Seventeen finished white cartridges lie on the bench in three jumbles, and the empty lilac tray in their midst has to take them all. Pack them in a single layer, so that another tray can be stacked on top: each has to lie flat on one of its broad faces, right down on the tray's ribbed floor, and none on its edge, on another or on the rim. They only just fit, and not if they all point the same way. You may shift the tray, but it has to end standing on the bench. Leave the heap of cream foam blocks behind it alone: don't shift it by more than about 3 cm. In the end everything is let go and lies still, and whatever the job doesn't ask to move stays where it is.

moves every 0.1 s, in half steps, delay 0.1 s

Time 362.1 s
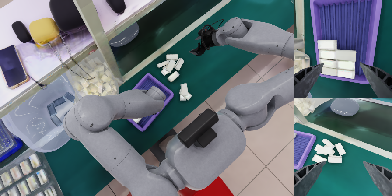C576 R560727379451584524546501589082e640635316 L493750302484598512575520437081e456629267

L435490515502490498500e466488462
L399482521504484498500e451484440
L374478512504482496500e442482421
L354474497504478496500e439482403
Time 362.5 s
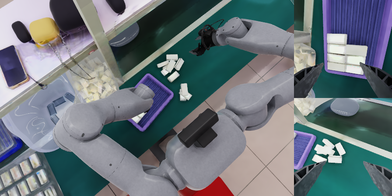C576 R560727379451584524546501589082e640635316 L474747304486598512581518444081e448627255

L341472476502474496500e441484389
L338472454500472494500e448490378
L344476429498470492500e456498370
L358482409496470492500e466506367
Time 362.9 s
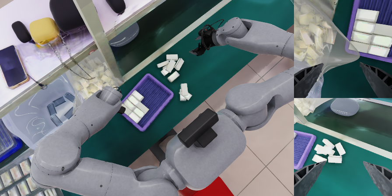C576 R560727379451584524546501589082e640635316 L446743295489599509589514456081e439625236

L379488396496470490500e478514373
L403496390495472488500e488520382
L427502395493474488500e497524396
L450506408494478490500e502524416
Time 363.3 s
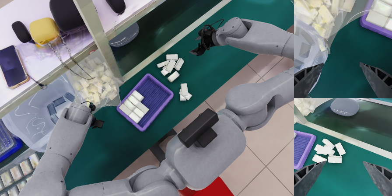C576 R560727379451584524546501589082e640635316 L427742273496600502596504472081e436628213

L469506431498482492500e505520438
L482504457498488494500e504512462
L489500482e501506484
L494500498
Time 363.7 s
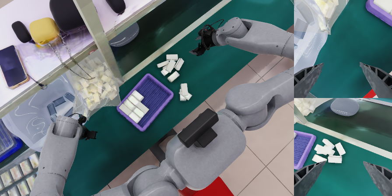C576 R560727379451584524546501589082e640635316 L423743263501600499598499480081e436631204

hold
hold
L496500500
L496500500
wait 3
R494506498498502500500e500506504
R480522495494506502500e497522512
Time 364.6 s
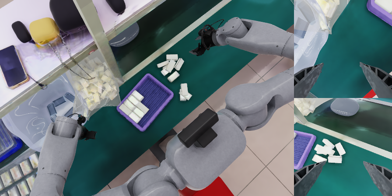C576 R560728379452584524547502588082e639638318 L423743263500600500598500481081e436631203

R455544486490510502500e489544527
R435560475486512501500e480558541
R416566460484508497500e467562554
R410566452486502491500e451558562
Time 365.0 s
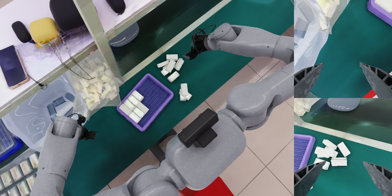C576 R551739375455587520555509583082e635645324 L423743263500600500598500481081e436631203

R413560446489496482500e439548569
R429554445493490476500e429534567
R446538455499484472500e427514564
R463516476505484474500e430498553
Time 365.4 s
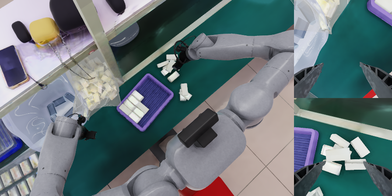C576 R539752364474595514552502585082e623652336 L423743263500600500598500481081e436631203

R476504491507486480500e444492539
R488502499505490486500e465492524
R492498502504496494500e482496511
hold
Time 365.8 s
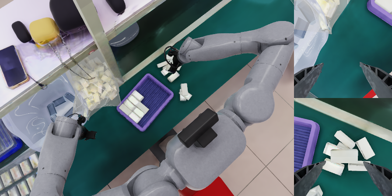C576 R536753363481597516547495588082e616651342 L423743263500600500598500481081e436631203

hold
hold
hold
R496512500
R494524502504498500500
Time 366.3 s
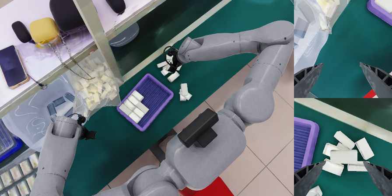C576 R536753363481597516547495588082e615651342 L423743263500600500598500481081e436631203

R496530502506498500500
R496532500504498500500
R498522500
R500512500
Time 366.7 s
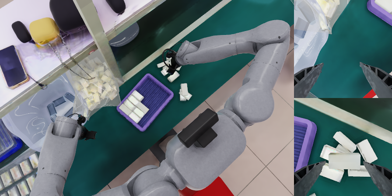C576 R535758364480596518546493588082e613653344 L423743263500600500598500481081e436631203

R500508502
R500506502502500500476
R502504502500500500476
R502502500500500500487
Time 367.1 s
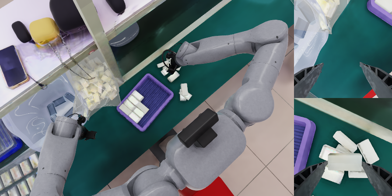C576 R535759364480596518546493588068e612653344 L423743263500600500598500481081e436631203

R502500502500500500491
R502500502500500500491
R502500500500500500491
R502476500
R502450502
R481424487
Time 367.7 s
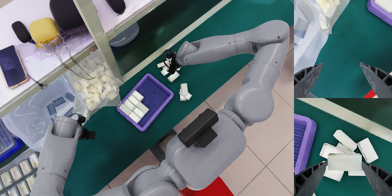C576 R535755363481597518546493589068e614652343 L423743263500600500598500481081e436631203

R469414471
R475444477
R488478495
hold
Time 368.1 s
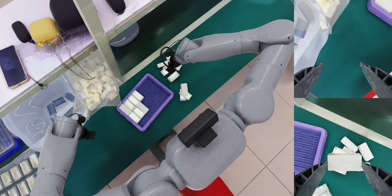C576 R532745360480596518546493588068e616650342 L423743263500600500598500481081e436631203

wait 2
R492498498500496500490e494500502
R472502493502486502490e480500511
R443506485506472504490e459498522
R423510472506460504490e437496531
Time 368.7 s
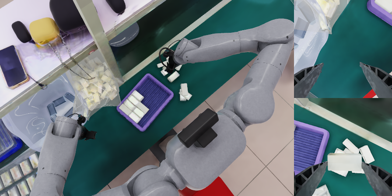C576 R524745357476596518534491594068e609649345 L423743263500600500598500481081e436631203

R408512458508448502490e418494534
R399516449510440500490e404492535
R401520435510432498490e391490529
R410522426510428496490e387486521
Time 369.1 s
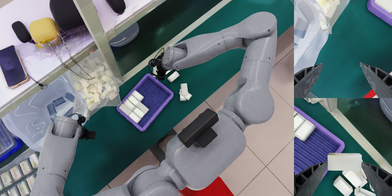C576 R508748348470595513496486599068e594648350 L423743263500600500598500481081e436631203

R424524424512428491490e385484513
R438524427513430487490e384484504
R453524434513432485490e392484495
R467524445515440485490e403484489
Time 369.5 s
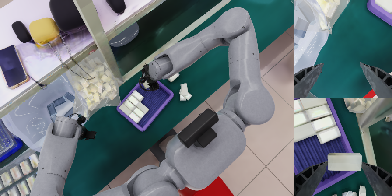C576 R496753334474596506448480583068e574645352 L423743263500600500598500481081e436631203

R478520459513452487490e419486486
R487514471512462489490e439490487
R491508486508478494490e463494490
R496504494504492498490e484498495
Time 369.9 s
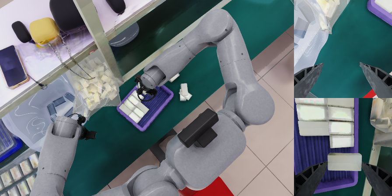C576 R493756327479598507426479564068e561643350 L423743263500600500598500481081e436631203

hold
hold
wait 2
R500510500
R502520498500498498490
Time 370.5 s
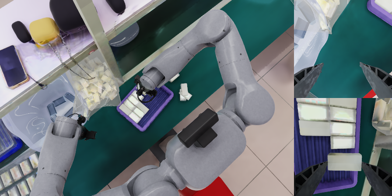C576 R493757328479597508426479564068e559644349 L423743263500600500598500481081e436631203

R504528496
R502530496
R502532498
R500528498
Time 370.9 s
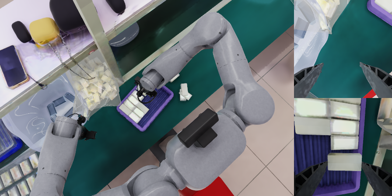C576 R493763327480598508425479563068e557647349 L423743263500600500598500481081e436631203

R496522494e482508495
R491518488e480504493
R496510490
R498504496
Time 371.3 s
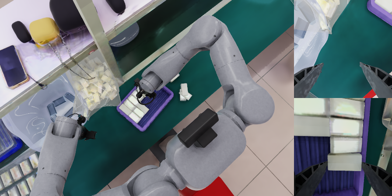C576 R492766326480598508425479563068e555648348 L423743263500600500598500481081e436631203

R500502498498500500514
R500500498498500500510
R500500500500502500506
hold
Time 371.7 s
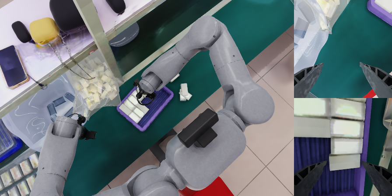C576 R492766326480598508425479563078e555648348 L423743263500600500598500481081e436631203

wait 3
R498500502
R490500508
R485500513
R488500509
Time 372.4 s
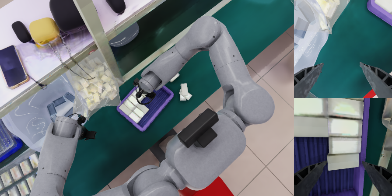C576 R491766327480598507426480564078e554648348 L423743263500600500598500481081e436631203

R494500502
R502480496500498500505
R508460492500498500505
R522424507
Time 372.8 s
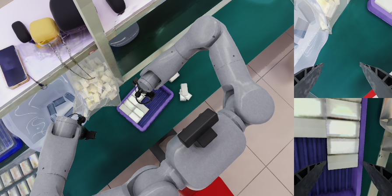C576 R491762327480598507425480563082e556645348 L423743263500600500598500481081e436631203

R535400520
R521432523
R507476514e512472499
R504498502e498488498
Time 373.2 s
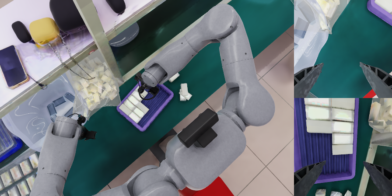C576 R496750329480598507426480564082e562636349 L423743263500600500598500481081e436631203

hold
hold
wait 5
R510502504500502500500e506496500
R539504510498510496500e516484501
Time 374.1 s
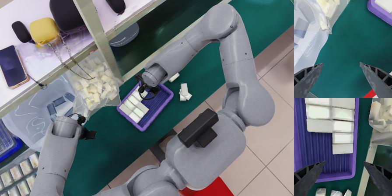C576 R496750329480598508425480563082e563634349 L423743263500600500598500481081e436631203

R575504518496520492500e532470500
R605502525494530490500e546456498
R627498524491540488500e558448495
R639494519493548488500e568446491
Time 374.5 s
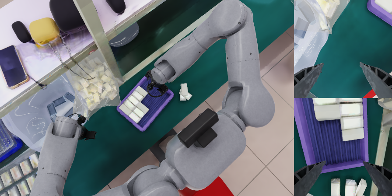C576 R516751332489599506439489578082e570627348 L423743263500600500598500481081e436631203

R641488507492554490500e573450486
R634486494492558492500e575454484
R617484484494556492500e569462483
R595486475492550494500e561472483
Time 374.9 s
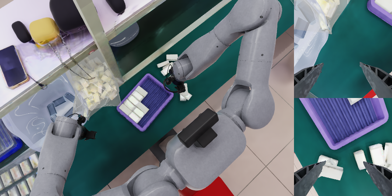C576 R544749331498600503475497597082e583619346 L423743263500600500598500481081e436631203

R567488475494540496500e549480486
R539492484496524498500e532490490
R512496491498508500500e514496495
hold
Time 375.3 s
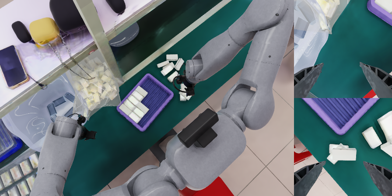C576 R554748328500600500493500600082e590616344 L423743263500600500598500481081e436631203

hold
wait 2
R500512500
R500524500
R500530502
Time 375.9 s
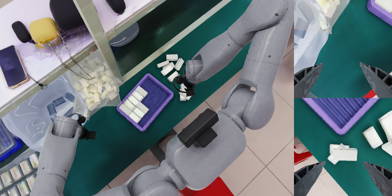C576 R554750328500600500493500600082e589618345 L423743263500600500598500481081e436631203

R500532502
R500532502
R500532502
R500532502
